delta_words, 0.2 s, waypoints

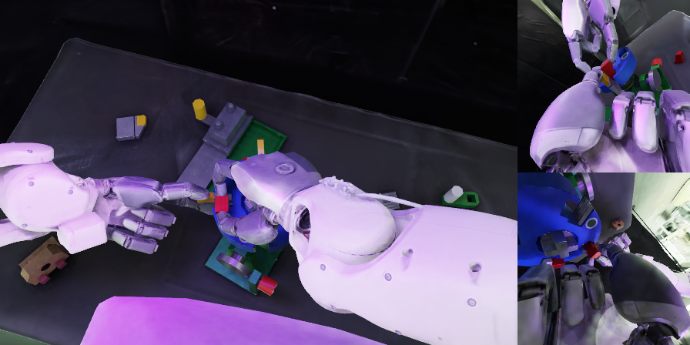R -49 564 194, -52 85 1, -1 0 -100, 19, tips -42 -80 197, -39 -106 197, -21 -75 99, -2 -79 92, 15 -87 82. L -81 594 201, 98 0 -18, 0 100 -1, 57, tips -53 65 200, -53 135 201, -20 75 102, 0 77 96, 19 83 84. Camera 796, 0 92 40, 100 0 0

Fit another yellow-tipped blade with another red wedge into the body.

R tipaway 0 close 19t500500500i500500500l500500500 L right 0 close 43t500500500m500500500r500500500
